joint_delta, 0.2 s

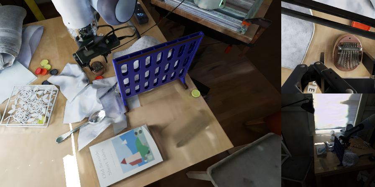R joints -14 47 -3 -89 3 135 93, 668 -196 24, -2 1 -100, 94 -34 -2, 69. Camera 899 184 535, -38 -27 -88, -57 82 0

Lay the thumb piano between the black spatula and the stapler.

R500519501514501514499501
